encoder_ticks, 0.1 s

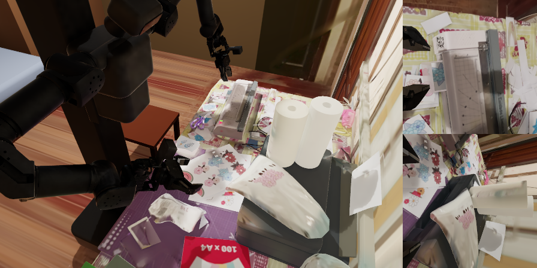R joints 10 -87 35 -131 -56 -7 -6, 365 -187 237, 65 65 -40, 71 -71 0, 107. L joints 16 112 -62 -98 100 -10 -13, 202 618 110, 36 -3 -93, -5 -100 1, 54. Camera 600 -723 961, -28 68 -68, 92 38 0
2161,1060,2441,559,1408,1969,1977,107,2228,3324,1341,931,3185,1931,1901,54

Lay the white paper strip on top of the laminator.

2161,1060,2441,559,1408,1969,1977,107,2222,3261,1404,1071,3307,2062,1885,48
